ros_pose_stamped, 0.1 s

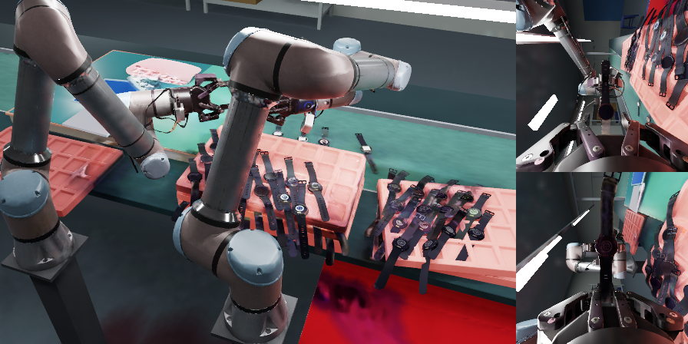R 420 -152 328, -65 76 1, 0 1 -100, 19. L 465 -61 331, 54 -84 1, 0 -1 -100, 67. Camera -601 -525 940, 75 27 -61, 34 -94 0
right_pose: {position: {x: 0.4200, y: -0.1522, z: 0.3285}, orientation: {x: -0.660, y: -0.244, z: 0.245, w: 0.666}}
right_gripper: {position: 0.0190}
left_pose: {position: {x: 0.4652, y: -0.0610, z: 0.3305}, orientation: {x: -0.200, y: 0.676, z: -0.681, w: 0.199}}
left_gripper: {position: 0.0674}

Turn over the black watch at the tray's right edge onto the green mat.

right_pose: {position: {x: 0.4200, y: -0.1522, z: 0.3285}, orientation: {x: -0.661, y: -0.244, z: 0.245, w: 0.666}}
right_gripper: {position: 0.0001}
left_pose: {position: {x: 0.4899, y: -0.0968, z: 0.3303}, orientation: {x: -0.200, y: 0.677, z: -0.680, w: 0.198}}
left_gripper: {position: 0.0676}
